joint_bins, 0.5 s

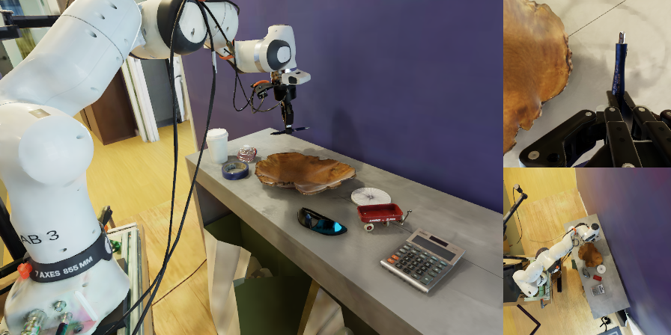R joints 38 53 -5 -65 1 118 52, 639 429 108, 4 -4 -100, 28 96 -3, 10. Camera 193 -520 501, 26 85 -45, 94 -34 -9

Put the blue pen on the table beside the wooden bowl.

126 151 130 150 133 127 134 0
